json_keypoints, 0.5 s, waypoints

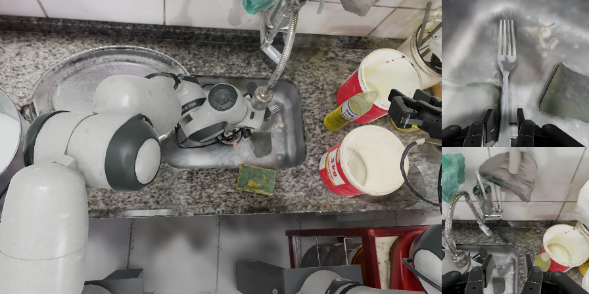R 396 -289 594, 72 1 -69, 1 -100 0, 45. L 540 -135 14, 13 -36 -93, -92 -40 2, 34. Camera 181 123 1084, 24 -16 -96, -4 -99 16
{"right": {"points": [309.7, -289.3, 677.0, 396.1, -256.1, 594.0, 396.5, -321.0, 593.8]}, "left": {"points": [524.2, -92.4, 124.7, 515.3, -146.0, 14.3, 565.0, -124.2, 13.1]}}

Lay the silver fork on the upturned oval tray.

{"right": {"points": [309.6, -289.7, 677.7, 396.0, -256.2, 594.8, 396.5, -321.5, 594.6]}, "left": {"points": [523.0, -94.2, 122.8, 516.0, -146.7, 11.9, 565.0, -124.8, 11.4]}}
